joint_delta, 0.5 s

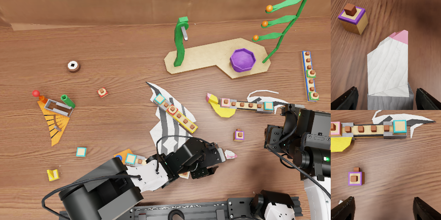R joints -11 49 45 -59 -3 -2, 211 -294 175, 48 -9 -87, -17 -98 1, 58. L joints -60 100 34 25 13 13, 166 -117 49, 15 -75 -65, -98 -19 0, 58. Camera 44 46 888, 34 -2 -94, -6 -100 0

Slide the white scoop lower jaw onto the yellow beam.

R500500501500500500499 L500501499503501500442
